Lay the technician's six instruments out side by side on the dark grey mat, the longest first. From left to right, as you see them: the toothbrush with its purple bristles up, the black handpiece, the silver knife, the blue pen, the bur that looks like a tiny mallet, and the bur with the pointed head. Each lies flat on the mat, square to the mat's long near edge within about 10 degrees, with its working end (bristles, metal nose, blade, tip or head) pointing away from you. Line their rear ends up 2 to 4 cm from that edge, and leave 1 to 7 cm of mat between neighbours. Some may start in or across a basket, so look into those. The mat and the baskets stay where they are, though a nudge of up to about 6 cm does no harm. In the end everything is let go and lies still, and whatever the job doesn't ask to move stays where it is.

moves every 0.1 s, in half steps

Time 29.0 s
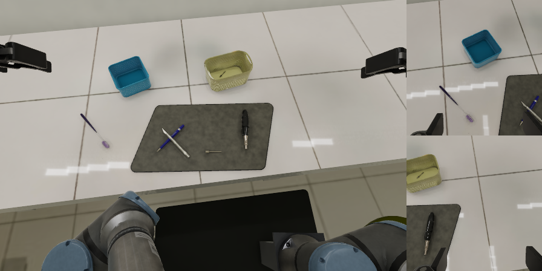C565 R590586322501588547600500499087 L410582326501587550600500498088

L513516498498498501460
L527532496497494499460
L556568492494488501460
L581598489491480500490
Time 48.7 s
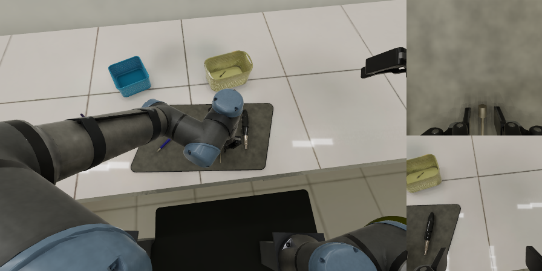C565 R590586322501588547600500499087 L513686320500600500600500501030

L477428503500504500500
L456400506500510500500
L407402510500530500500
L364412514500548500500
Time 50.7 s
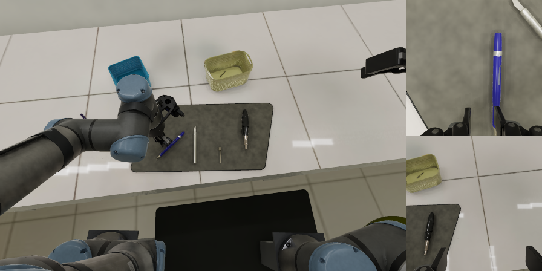C565 R590586322501588547600500499087 L458678325500600500575500434030

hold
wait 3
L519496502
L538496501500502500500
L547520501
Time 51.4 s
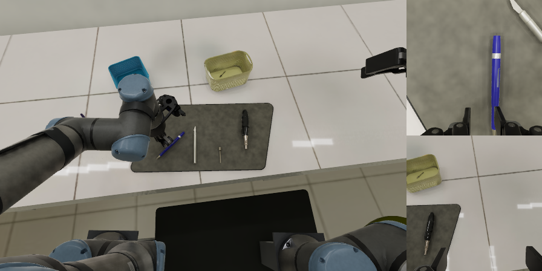C565 R590586322501588547600500499087 L460678325500600500575500434030

L551546499
L540556500
L527558500
L516548496
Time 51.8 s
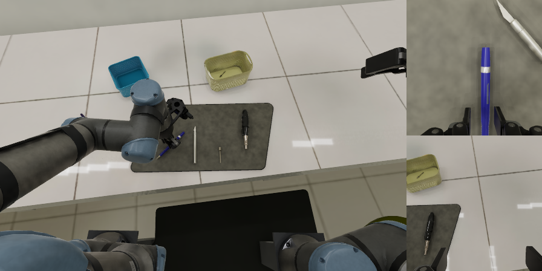C565 R590586322501588547600500499087 L465683325500600500575500434030

L508534498
L504522498
L503512496
L501506497
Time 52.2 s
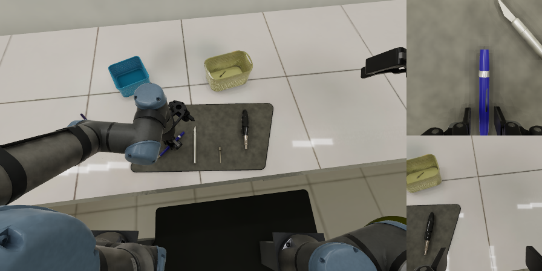C565 R590586322501588547600500499087 L465686325500600500575500433030

L501504497
hold
hold
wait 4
L500498500500502500470
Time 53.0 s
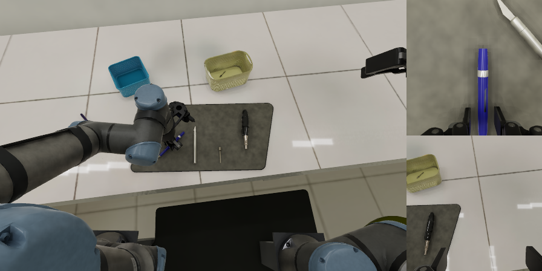C565 R590586322501588547600500499087 L465687325500600500575500433030

L501498502500502500470
L501498502500502500470
L502500504
L502498504500500500479
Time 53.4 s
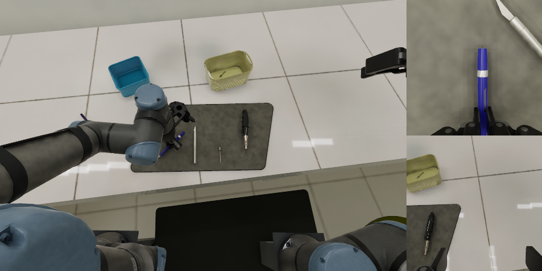C565 R590586322501588547600500499087 L465687325500600500574500433010

L502500504500500500490
L501482502500500500490
L501466502500500500490
L501448502
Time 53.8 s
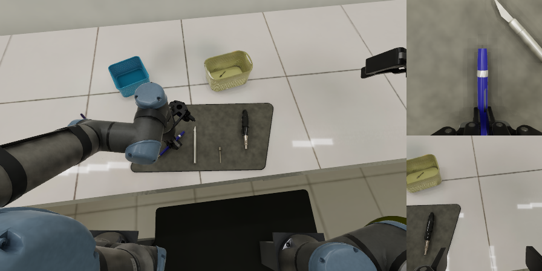C565 R590586322501588547600500499087 L466685325500600500574500433010

L501436502
L501448502
L500462500
L500478500
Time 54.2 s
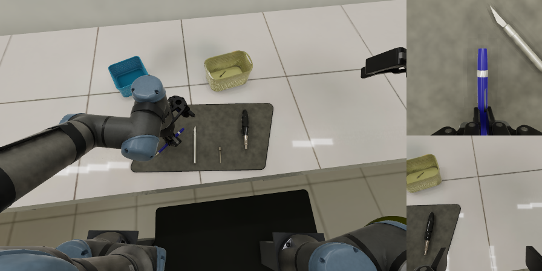C565 R590586322501588547600500499087 L466679325500600500574500433010

L500488500
L500494500
L501496502
hold
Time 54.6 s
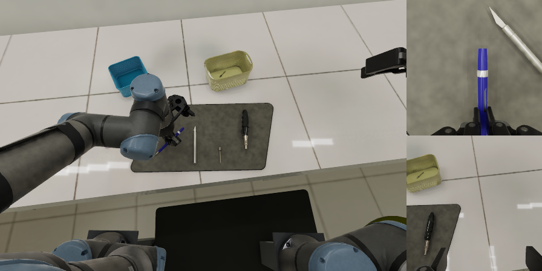C565 R590586322501588547600500499087 L466678325500600500574500433010

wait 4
L506484499
L511466499500502500490
L529460499498532501490
L545458500498562501490
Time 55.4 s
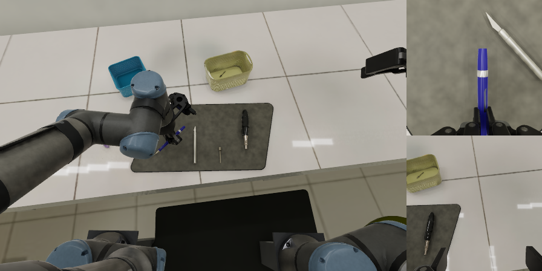C565 R590586322501588547600500499087 L467675325500600500571500430010

L558466500500594500490
L565474501500616500490
L567482500500630500490
L567490500500638500490
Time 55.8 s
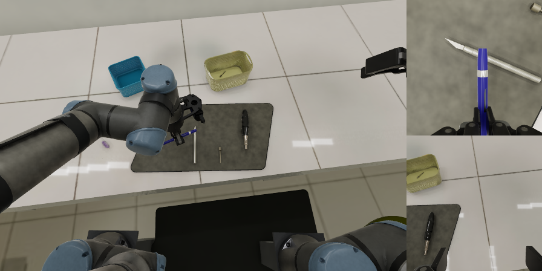C565 R590586322501588547600500499087 L475671326500600500534500406010

L564496499500642500490
L564500499500644500490
L562502498500646500490
L562504498498646501490
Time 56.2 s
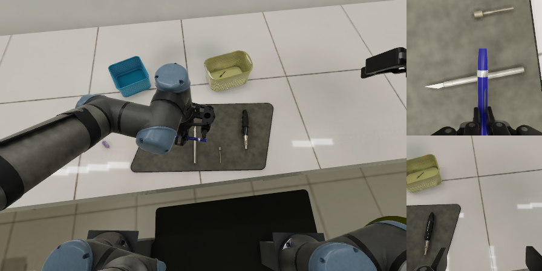C565 R590586322501588547600500499087 L482670326500600500475500403010

L562508498498646501490
L563510500498644501490
L563516500500644500490
L563520500500644500490
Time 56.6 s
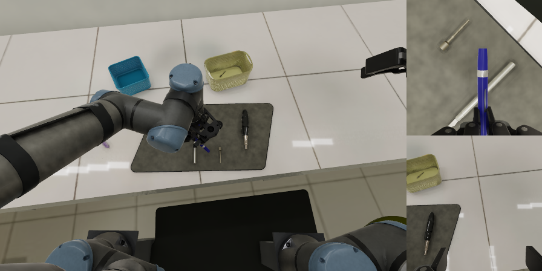C565 R590586322501588547600500499087 L490671326500600500424500435010

L563530502500640500490
L563538502500636500490
L558558500500604500490
L551574499500576500490
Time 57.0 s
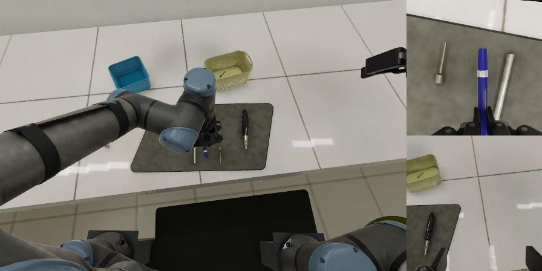C565 R590586322501588547600500499087 L497676326500600500401500484010

L536576500500546500490
L522572500500524500490
L512556496500512500490
L505540497
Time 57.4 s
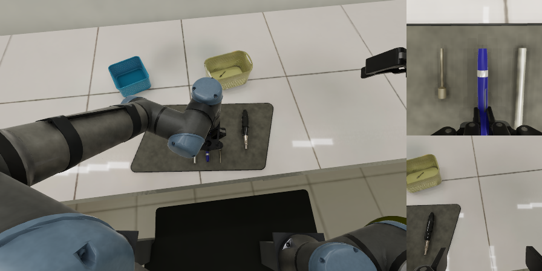C565 R590586322501588547600500499087 L501684326500600500400500498010

L503526496
L501516497
L499510498
L499506498
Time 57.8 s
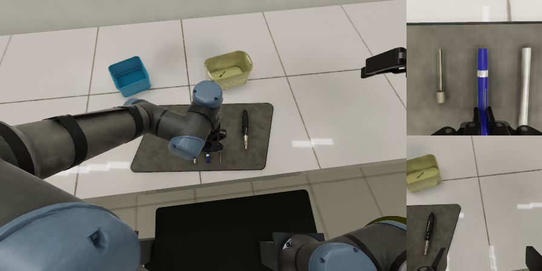C565 R590586322501588547600500499087 L501686326500600501400500499010

L499506498
L499504498
hold
hold
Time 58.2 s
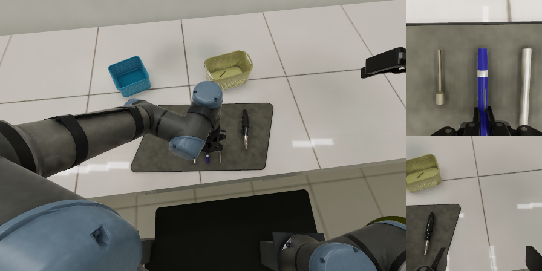C565 R590586322501588547600500499087 L501686326500600500400500499010

hold
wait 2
L500498500500500500519
L500498500500500500519
L500496500500500500519
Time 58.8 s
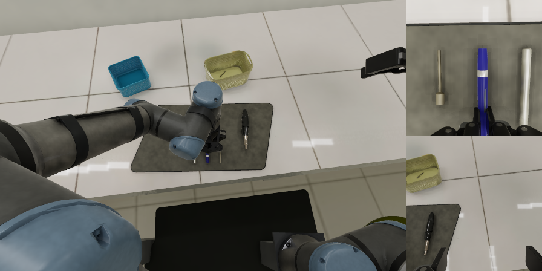C565 R590586322501588547600500499087 L501686326500600500400500499011

L500496500500500500519
L500476500500500500516
L498458501
L475424508500498500500
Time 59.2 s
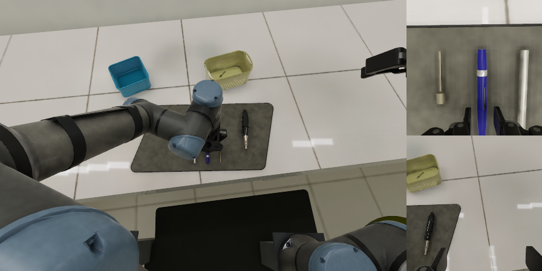C565 R590586322501588547600500499087 L501684326500600500400500499029

L451398513500494500500
L400402523500486500500
L358414532500480500500
L323442539500474500500
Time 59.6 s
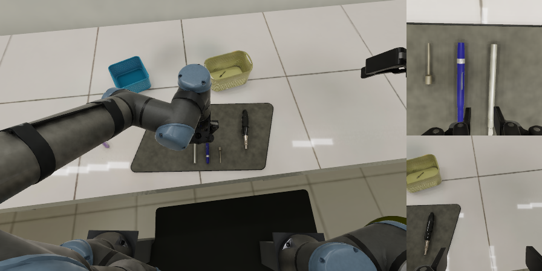C565 R590586322501588547600500499087 L491673329500600500400500494029

L301466540500468500500
L291484543500464500500
L285492544500460500500
L283498545500458500500
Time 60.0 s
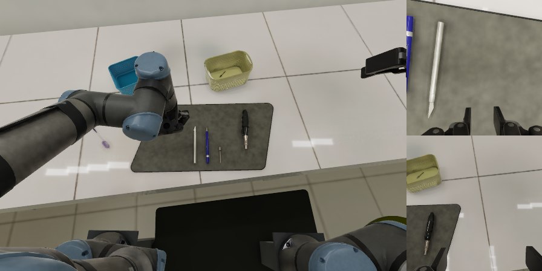C565 R590586322501588547600500499087 L466670334500600500402500480029

L281500544500456500500
L281500544500454500500
L279502545500454500500
L279502545500454500500
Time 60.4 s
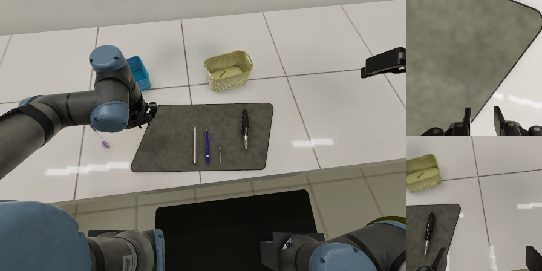C565 R590586322501588547600500499087 L440669340500600500407500462029

L279502545500454500500
L280502546500454500500
L279502545500456500500
L279504545500458500500
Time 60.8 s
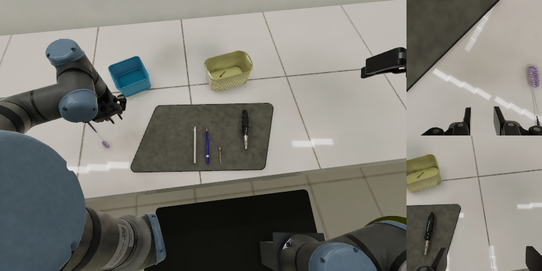C565 R590586322501588547600500499087 L413669346500600500416500445029

L279506545500462500500
L291520543500466500500
L303536539500472500500
L350552530500480500500
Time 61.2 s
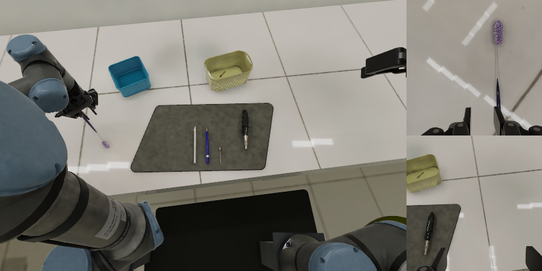C565 R590586322501588547600500499087 L388671351500600500425500434029

L393562522500488500500
L436552514500492500500
L466538508
L482522504
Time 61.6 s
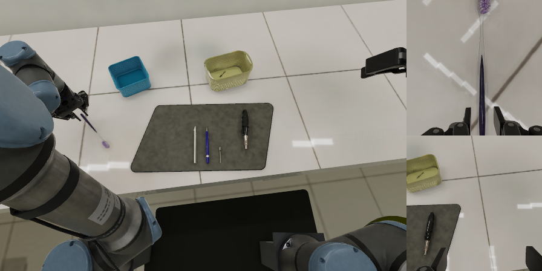C565 R590586322501588547600500499087 L379677353500600500428500431029

L492512502
L496506500
L496504502
hold
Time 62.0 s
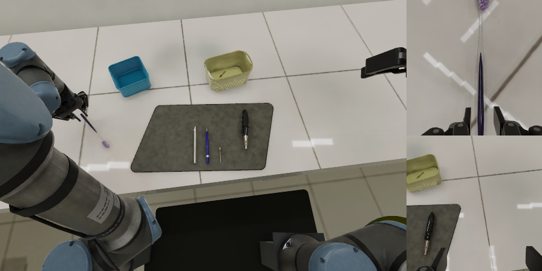C565 R590586322501588547600500499087 L378678353500600500428500430029

hold
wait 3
L512506488
L523512475
L537530462
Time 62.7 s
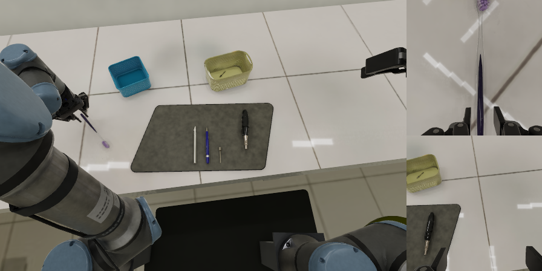C565 R590586322501588547600500499087 L378679352500600500429500430029

L547544455500502500500
L540548463
L531548472
L519538484
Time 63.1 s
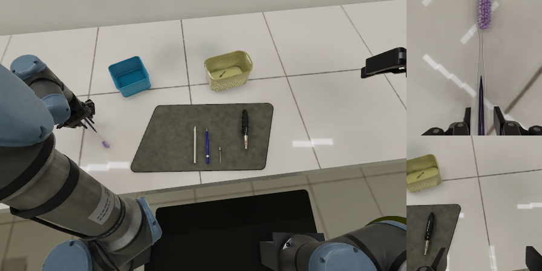C565 R590586322501588547600500499087 L383685348500600500428500430029

L511530490
L506520495
L504512496
L504506498
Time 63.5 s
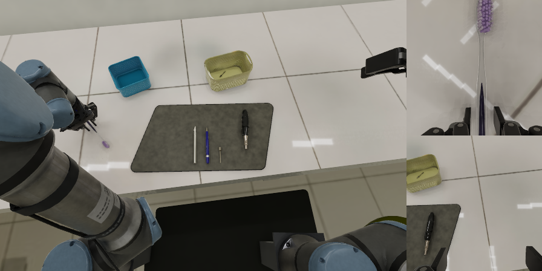C565 R590586322501588547600500499087 L384687347500600500428500431029

L504502498
L504502498
L504502498
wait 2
L503498496500500500471
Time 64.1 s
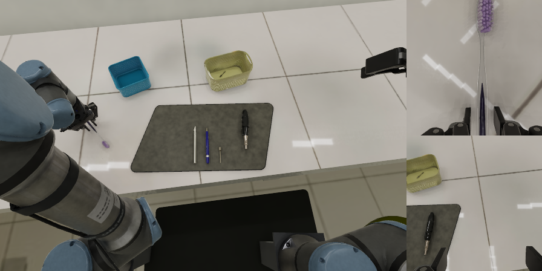C565 R590586322501588547600500499087 L384687347500600500428500431029

L504496496500500500471
L504496496500500500471
L504498496
L504492496499500498480
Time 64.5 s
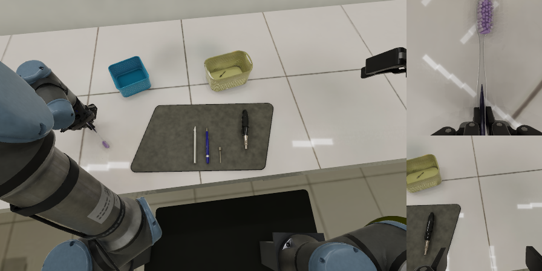C565 R590586322501588547600500499087 L384687347500600500428500431010

L504492496499500498490
L503474496500500500490
L501458497500500500490
L500442500
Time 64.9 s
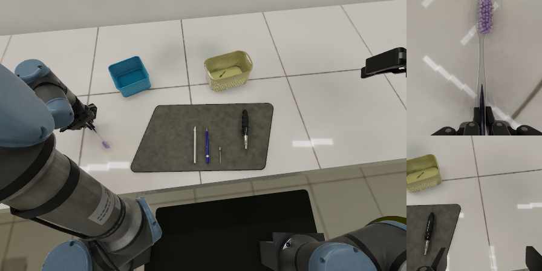C565 R590586322501588547600500499087 L384685346500600500428500431010

L498432501
L498444501
L498460501
L498474501
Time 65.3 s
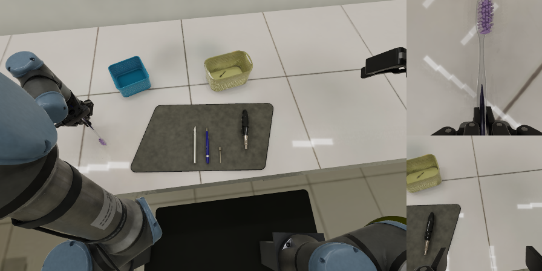C565 R590586322501588547600500499087 L384679346500600500428500431010

L498486501
L498490501
L498492501
L498494501
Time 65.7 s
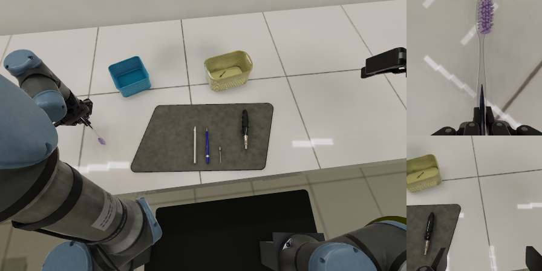C565 R590586322501588547600500499087 L384678346500600500428500431010

hold
hold
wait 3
L508484498
L516466496
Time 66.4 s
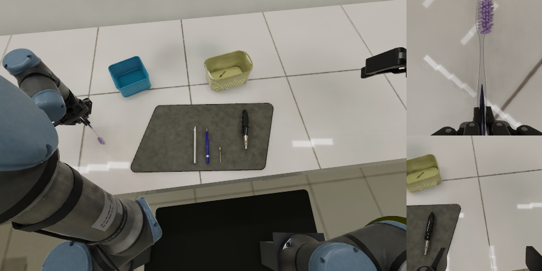C565 R590586322501588547600500499087 L384677346500600500428500431010

L556456486496470502490
L591452477494440505490
L621464469490408507490
L641476464487384506490
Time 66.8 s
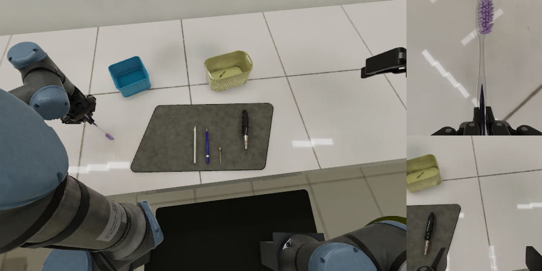C565 R590586322501588547600500499087 L393672344499600498444497417010

L644488462485370505490
L644496462484362504490
L640500462483358502490
L636502464482358500490
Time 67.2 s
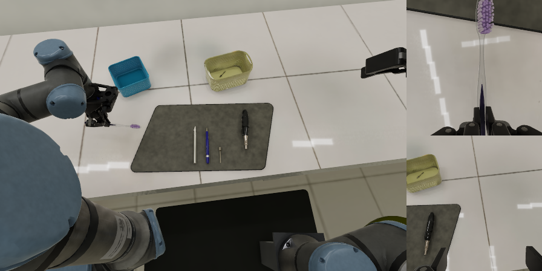C565 R590586322501588547600500499087 L410670340500600491497491400010

L634504465483356497490
L633504466482356495490
L633504466483356493490
L634502465484356490490
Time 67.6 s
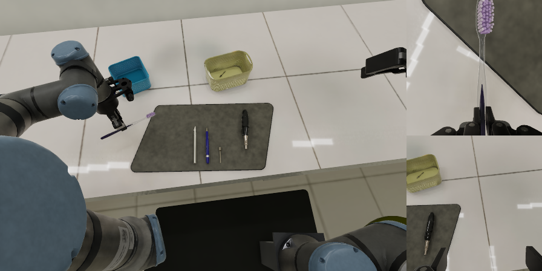C565 R590586322501588547600500499087 L426671336509599487554484417010

L639506465487356487490
L645510464488356486490
L650526466492360484490
L653540467494366483490
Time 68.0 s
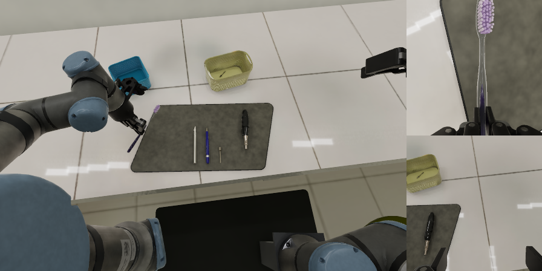C565 R590586322501588547600500499087 L443672332521597492590477463010

L636560473496396487490
L616576478497426490490
L584576485497456495490
L559572489498476496490
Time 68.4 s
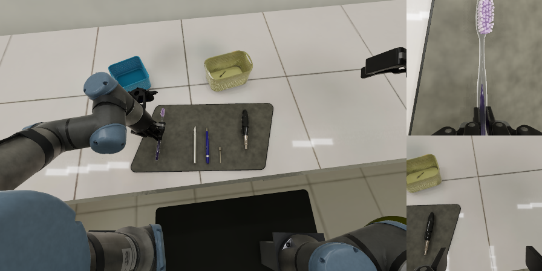C565 R590586322501588547600500499087 L457680330527596500596473497010

L536554491499488498490
L521538494
L513524496
L507514496
